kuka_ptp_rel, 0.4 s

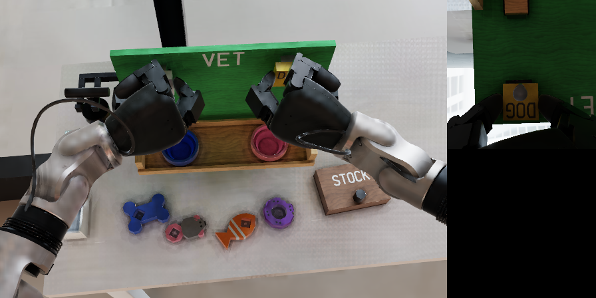R joints -64 -56 74 2 -80 19 -24, 408 -68 244, 94 -2 -33, 4 100 3, 39, tips -13 59 129, -14 107 127, -47 42 59. L joints -57 56 -53 15 88 -4 44, 416 109 234, 94 -4 -35, -4 -100 0, 39, tips 8 60 125, 9 108 133, 45 42 55. Camera 51 56 776, 43 -4 -90, -10 -100 0

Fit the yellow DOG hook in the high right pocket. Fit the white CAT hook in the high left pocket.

R: PTP_REL {A1 -0.72, A2 -0.58, A3 -0.75, A4 -0.99, A5 0.27, A6 0.16, A7 0.05}
R: GRIP(21.8)
L: PTP_REL {A1 -0.07, A2 0.01, A3 -0.19, A4 -0.18, A5 0.07, A6 -0.22, A7 -0.14}
L: GRIP(21.7)
